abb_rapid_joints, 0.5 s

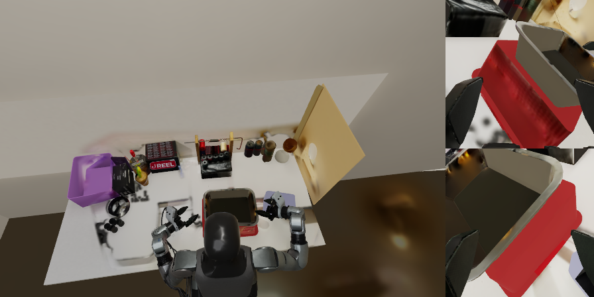R joints -14 -49 -27 -19 30 63 75, 247 -187 154, 41 77 -50, 69 -62 -39, 82. L joints -4 21 39 -37 -35 69 -60, 231 144 140, 64 -75 -18, -60 -63 50, 82. Camera -113 28 1227, 54 -3 -84, -3 -100 2
T_ROB_R: MoveAbsJ [-14.3,-48.6,-27.1,-19.0,29.8,63.5,75.1], vmax, fine, tool0;
T_ROB_R: g_MoveTo 81.8;
T_ROB_L: MoveAbsJ [-3.8,21.2,38.7,-36.6,-34.9,68.6,-60.1], vmax, fine, tool0;
T_ROB_L: g_MoveTo 81.8;

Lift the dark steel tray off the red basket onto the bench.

T_ROB_R: MoveAbsJ [-11.0,-51.8,-26.8,-18.0,36.5,61.4,74.9], vmax, fine, tool0;
T_ROB_L: MoveAbsJ [-6.4,17.4,40.7,-43.3,-39.4,79.7,-55.2], vmax, fine, tool0;
